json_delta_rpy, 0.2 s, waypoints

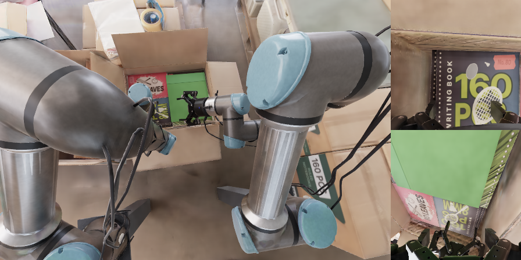R 463 -5 333, 26 67 -70, -94 0 -34, 88. L 473 141 234, 5 2 -100, 100 3 5, 88. Camera 168 46 1150, 23 -13 -97, -15 -98 10

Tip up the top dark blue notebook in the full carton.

{"right": {"position": {"x": 0.6, "y": 0.6, "z": -0.1}, "rotation": {"roll": 0.0, "pitch": -0.1, "yaw": 0.1}}, "left": {"position": {"x": -3.9, "y": -1.7, "z": -9.9}, "rotation": {"roll": -1.1, "pitch": -0.3, "yaw": -1.5}}}
